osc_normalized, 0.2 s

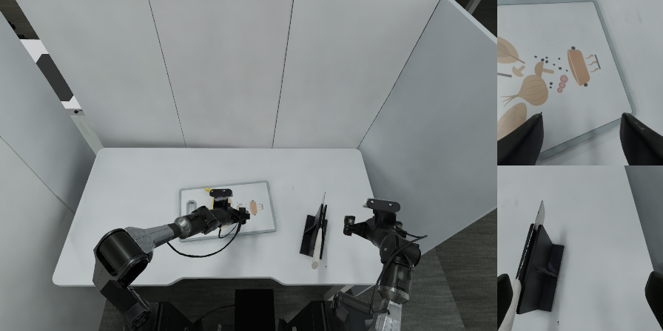R 209 -352 272, 64 -8 -77, -12 -99 0, 99. L 306 18 121, 46 -41 -79, -19 -91 36, 59. Camera -135 -1 1050, 57 -2 -82, 0 -100 2

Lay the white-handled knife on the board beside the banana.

[0.000, 0.000, 0.000, 0.000, 0.000, 0.000, -1.00, -0.120, -0.117, 0.023, -0.167, -0.011, -0.017, -0.20]
